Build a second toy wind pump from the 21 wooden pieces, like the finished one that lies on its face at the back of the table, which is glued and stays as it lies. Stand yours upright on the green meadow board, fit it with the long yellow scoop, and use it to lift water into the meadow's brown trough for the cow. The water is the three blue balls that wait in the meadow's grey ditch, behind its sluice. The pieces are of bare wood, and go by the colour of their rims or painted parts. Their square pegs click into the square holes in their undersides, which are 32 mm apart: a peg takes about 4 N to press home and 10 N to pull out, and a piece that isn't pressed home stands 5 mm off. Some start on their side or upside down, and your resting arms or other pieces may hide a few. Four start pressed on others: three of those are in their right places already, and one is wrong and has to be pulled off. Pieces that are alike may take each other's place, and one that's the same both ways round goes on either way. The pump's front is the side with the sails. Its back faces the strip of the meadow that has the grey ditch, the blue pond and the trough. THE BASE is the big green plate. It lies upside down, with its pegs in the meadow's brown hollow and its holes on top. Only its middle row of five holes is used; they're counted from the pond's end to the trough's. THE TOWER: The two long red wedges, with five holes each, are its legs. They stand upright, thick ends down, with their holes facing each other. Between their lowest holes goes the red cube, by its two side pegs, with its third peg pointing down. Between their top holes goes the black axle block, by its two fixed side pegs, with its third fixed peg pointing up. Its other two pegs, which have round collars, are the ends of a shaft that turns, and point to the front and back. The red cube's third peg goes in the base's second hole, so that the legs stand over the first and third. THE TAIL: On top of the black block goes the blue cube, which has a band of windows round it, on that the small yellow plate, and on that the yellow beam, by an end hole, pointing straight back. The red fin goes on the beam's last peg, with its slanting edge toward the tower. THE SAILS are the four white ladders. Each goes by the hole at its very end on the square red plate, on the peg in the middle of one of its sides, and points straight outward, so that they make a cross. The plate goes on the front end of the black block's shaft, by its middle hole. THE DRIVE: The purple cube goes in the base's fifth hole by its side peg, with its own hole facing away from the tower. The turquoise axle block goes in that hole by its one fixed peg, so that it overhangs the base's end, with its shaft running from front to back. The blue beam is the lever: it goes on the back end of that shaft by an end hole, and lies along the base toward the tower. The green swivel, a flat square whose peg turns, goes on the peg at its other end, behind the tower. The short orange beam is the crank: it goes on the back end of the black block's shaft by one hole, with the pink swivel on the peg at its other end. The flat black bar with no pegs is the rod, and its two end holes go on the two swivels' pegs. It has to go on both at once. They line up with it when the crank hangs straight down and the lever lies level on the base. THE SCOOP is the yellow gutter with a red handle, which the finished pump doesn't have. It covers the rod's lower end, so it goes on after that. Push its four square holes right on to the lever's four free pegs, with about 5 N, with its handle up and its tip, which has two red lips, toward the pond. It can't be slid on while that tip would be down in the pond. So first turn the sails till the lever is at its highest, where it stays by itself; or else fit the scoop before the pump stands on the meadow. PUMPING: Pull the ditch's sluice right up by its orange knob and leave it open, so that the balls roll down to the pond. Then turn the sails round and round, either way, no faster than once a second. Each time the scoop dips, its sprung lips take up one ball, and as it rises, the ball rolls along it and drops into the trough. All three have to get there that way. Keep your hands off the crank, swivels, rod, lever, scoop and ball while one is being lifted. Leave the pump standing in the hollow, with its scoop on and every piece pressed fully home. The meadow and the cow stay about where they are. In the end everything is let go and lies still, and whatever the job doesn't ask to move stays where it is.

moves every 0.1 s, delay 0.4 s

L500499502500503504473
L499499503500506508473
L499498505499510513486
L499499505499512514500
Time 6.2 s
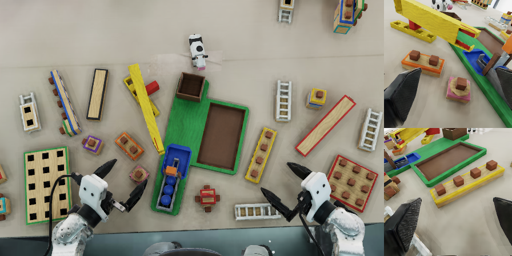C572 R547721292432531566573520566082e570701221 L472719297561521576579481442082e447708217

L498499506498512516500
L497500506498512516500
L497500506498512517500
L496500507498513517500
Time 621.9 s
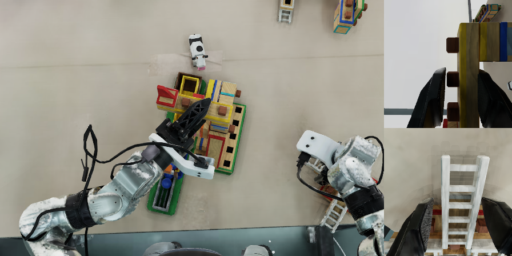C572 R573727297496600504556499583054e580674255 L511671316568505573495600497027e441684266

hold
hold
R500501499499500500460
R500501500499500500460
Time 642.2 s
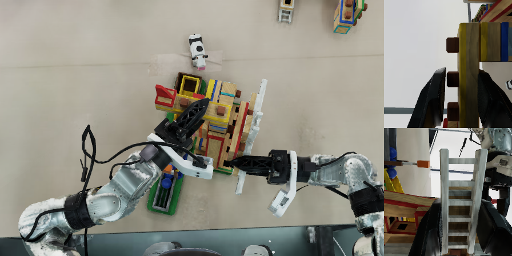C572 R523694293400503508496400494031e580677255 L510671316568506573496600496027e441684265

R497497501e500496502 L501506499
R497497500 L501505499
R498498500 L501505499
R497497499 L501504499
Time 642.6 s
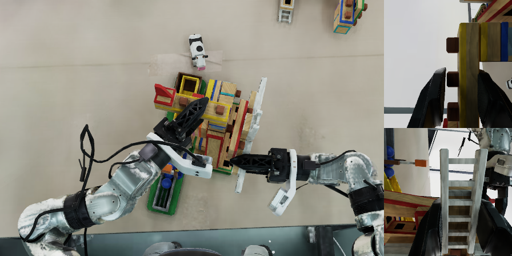C572 R523693294400503508497400494031e580677256 L510671317567506574496600496027e441684265

R498498499 L501505498
R498498499 L501505498
R498498499 L501505498
R501499499 L502502498500501502490
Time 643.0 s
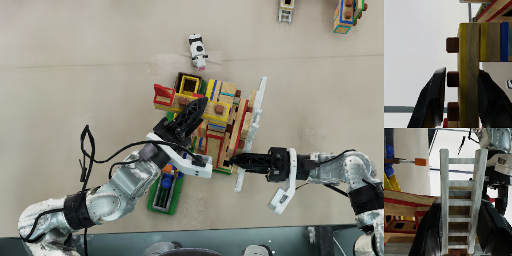C572 R523693294400503508497400494031e580676256 L510671317567506574497600495027e441684265

R504500499500500500490 L502500497501501501490
R505499498 L502500498
R506499499499500498490 L501501498
R505499500 L501501499
R504499501
R504500502 L501501499
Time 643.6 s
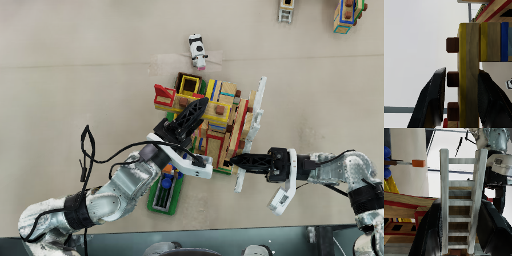C572 R523692294400501507499400494031e580676256 L510671317567506574496600496027e441684265

R503501502 L501501499
R503501502
R503501502 L501501499
R502501501 L501501499
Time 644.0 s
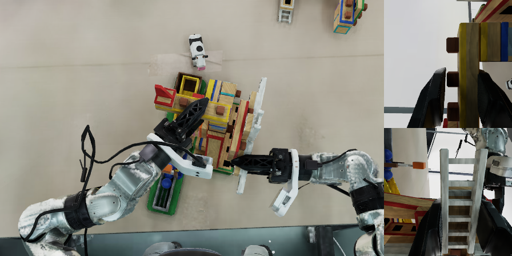C572 R524692293400502506498400495031e580675256 L510671317568506574496600496027e441684265

L501501499
L501501499
L501502499
L501501499
R501501500
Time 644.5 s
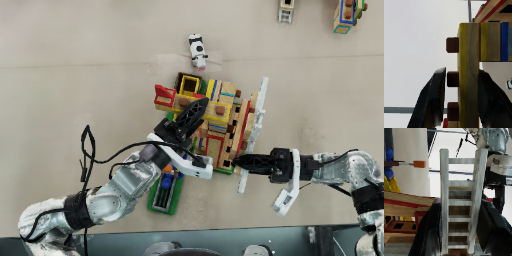C572 R524692294400503507497400495031e580675256 L510671317568506574496600496027e441684265

R501503500502500500490 L501501499
R501503500 L501501499
R501503500 L501501499
L501502499
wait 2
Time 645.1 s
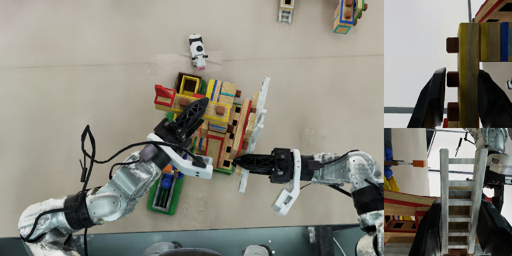C572 R525692294400502507498400495031e580675256 L510671317568506574496600496027e441684265

hold
hold
hold
R498500500 L500504499498501501490
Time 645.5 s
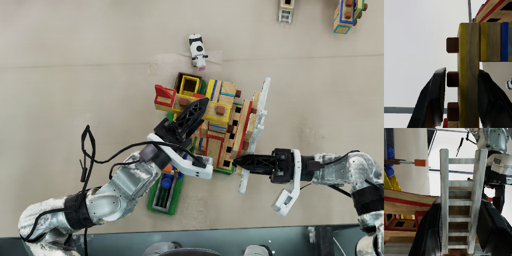C572 R525693294400502507497400494031e580675256 L510671317568506574496600496027e441684265

R497499501499500500490 L500506499
R496499501 L500506499
R496498500 L501505499
R496498499 L501505498
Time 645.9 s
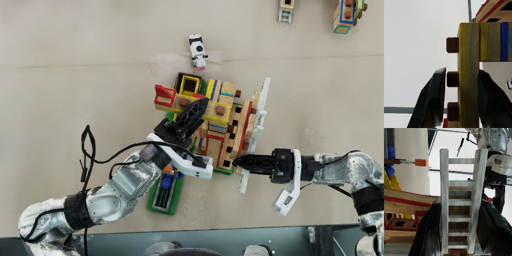C572 R525693294400502507497400493031e580675256 L510671317568506573496600496027e441684265

R497497498500499501490 L501505498
R498498498 L501505498
R498498497 L502505498
R499498499 L502505498
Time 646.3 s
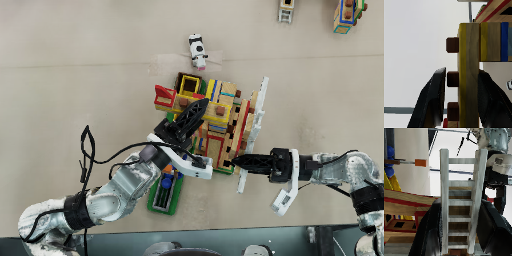C572 R524693294400503507497400494031e580675256 L510671316568505573497600496027e441684265

R499496501 L503504497498502502490
R499497503 L502504497
R499498504 L502504497498502502490
R499501504 L503505497498502502490
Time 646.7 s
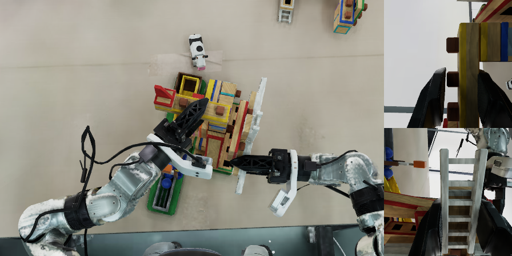C572 R523692293400503507497400493031e580675256 L510671316567505574497600496027e441684265

R499502503 L503505497498502502490
R499504501 L503505497498502502490
R499504499 L503505497498502502490
R498503497 L503505497
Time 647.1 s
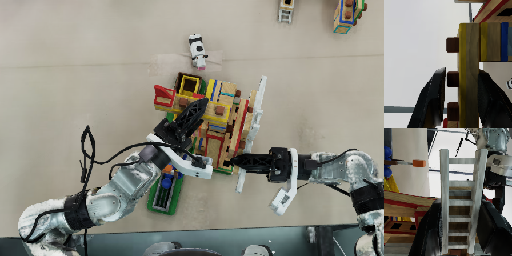C572 R523692294400502507497400494031e580675256 L510671316567505574497600496027e441684265

R497503496 L503505497498502502490
R497500495 L503505498
R497498495 L503505498
R497496497 L503505497
